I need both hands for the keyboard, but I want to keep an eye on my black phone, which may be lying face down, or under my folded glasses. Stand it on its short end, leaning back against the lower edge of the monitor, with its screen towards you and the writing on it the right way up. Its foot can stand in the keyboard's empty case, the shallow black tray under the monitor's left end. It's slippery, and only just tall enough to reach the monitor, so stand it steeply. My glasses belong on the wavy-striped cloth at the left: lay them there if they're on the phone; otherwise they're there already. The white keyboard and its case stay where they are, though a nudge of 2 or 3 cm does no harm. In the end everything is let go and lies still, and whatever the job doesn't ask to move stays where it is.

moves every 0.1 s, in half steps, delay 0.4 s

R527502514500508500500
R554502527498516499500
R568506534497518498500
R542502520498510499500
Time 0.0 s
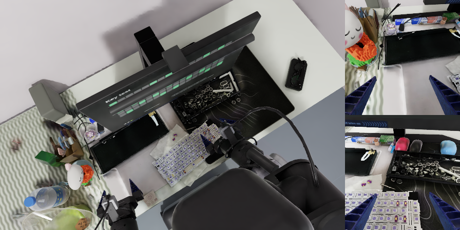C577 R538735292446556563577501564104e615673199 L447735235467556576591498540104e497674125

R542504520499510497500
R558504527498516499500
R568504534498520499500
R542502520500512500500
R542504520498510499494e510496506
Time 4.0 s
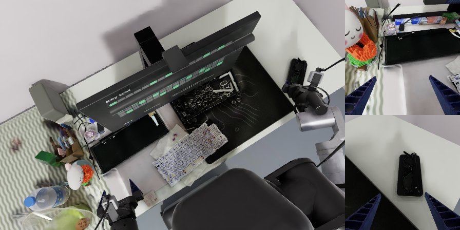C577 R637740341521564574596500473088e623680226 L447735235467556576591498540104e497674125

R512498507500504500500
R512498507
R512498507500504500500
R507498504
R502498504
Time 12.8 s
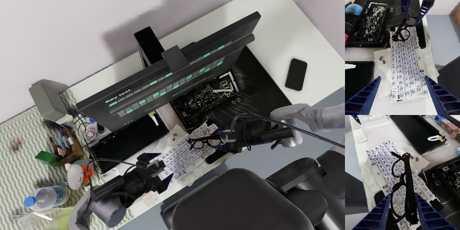C577 R538738276425565488484500599048e628634280 L496728255565563542554501416086e419666171

R478502482500488500500 L513498505500510500500
R484500484498490499500 L510500503497508501500
R488502488500492500500 L507500504498506499500
R489502491500494500500 L506500501500506500500
R491502492500496500500 L506500501
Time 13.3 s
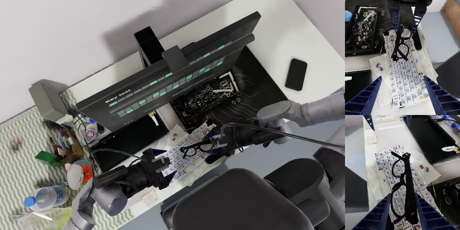C577 R530739271426564479472500596048e621636287 L500728257569564534544501410082e419668178

R491500492500494500500 L508500502500506500500
R492502490 L506502501
R491502492500494500500 L503500502500504500500
R496502495
hold
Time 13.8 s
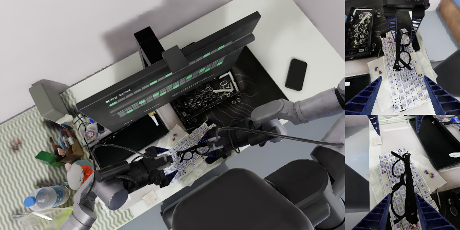C577 R527739268428564474466500594048e617637290 L502727258571564530539500408082e420668181

hold
hold
hold
hold
hold
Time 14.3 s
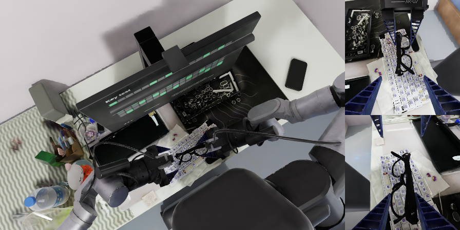C577 R526739267429564472463500593048e615637292 L502727258571564529537501407082e420669183

L523520509500500500494
L540534515500500500494
L536528510498500499495
L524524510500500500492
L522524511500500500493
L521520508
L517516507
L515512506
L511510504
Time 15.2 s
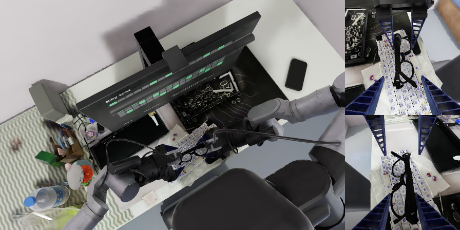C577 R526739267429564472463500593048e615637292 L510734261571564528536501407071e425675188

L508508502
L507508504
L507508504
L508508502
L508508502
